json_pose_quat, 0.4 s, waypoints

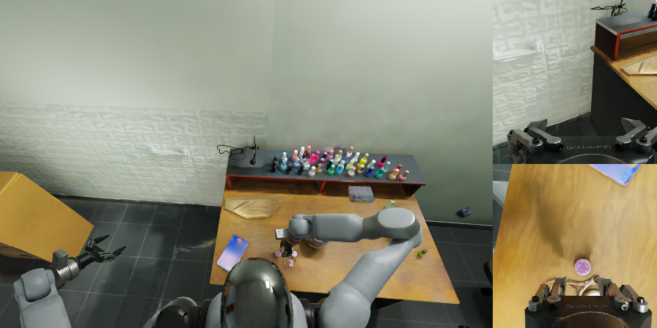R 326 -139 58, -2 18 -98, 100 8 0, 43. L 307 589 284, 73 -39 -57, -47 -88 0, 102. Camera -69 2 1272, 62 2 -78, 0 -100 -3
{"right": {"position": [0.326, -0.139, 0.058], "rotation": [0.067, -0.677, -0.730, -0.060], "gripper": 0.043}, "left": {"position": [0.307, 0.589, 0.284], "rotation": [0.114, 0.859, -0.214, 0.450], "gripper": 0.102}}

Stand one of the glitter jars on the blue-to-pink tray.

{"right": {"position": [0.327, -0.124, 0.025], "rotation": [0.062, -0.662, -0.745, -0.059], "gripper": 0.042}}
